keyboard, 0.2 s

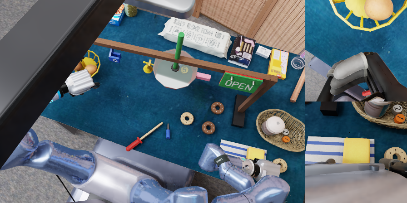R 431 1018 109, 10 86 50, 98 -1 -20, 86, tips -23 54 137, -29 159 136, -29 83 76, -47 87 73, -63 88 64. L -271 947 400, 10 99 -5, 90 -7 43, 42, tips 33 78 135, 38 139 133, 36 85 76, 53 87 71, 70 91 66. Camera 1083, 0 94 35, 100 0 0

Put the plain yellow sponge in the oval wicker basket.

R> f15 w3 z8 L> z5
